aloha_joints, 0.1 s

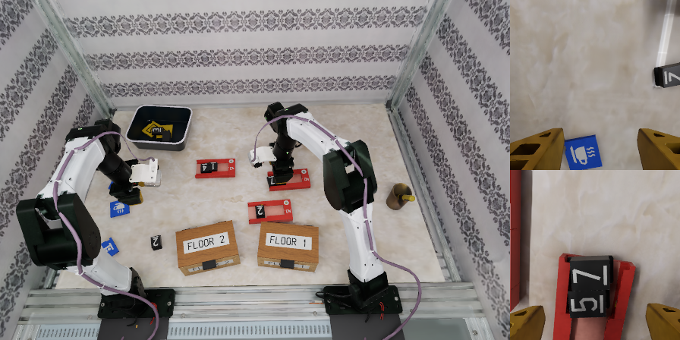R joints 25 127 108 -69 -12 -77, 383 -89 70, -5 20 -98, 97 22 0, 63. L joints 7 92 77 -76 12 95, 279 308 134, 1 -20 -98, -100 -7 0, 46. Camera -167 -41 893, 56 2 -83, -1 -100 -3
[0.123, 1.604, 1.338, -1.321, 0.214, 1.654, 0.49, 0.442, 2.214, 1.893, -1.212, -0.203, -1.344, 0.68]

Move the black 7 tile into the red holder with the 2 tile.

[0.123, 1.604, 1.338, -1.321, 0.214, 1.654, 0.49, 0.453, 2.230, 1.840, -1.115, -0.210, -1.324, 0.66]
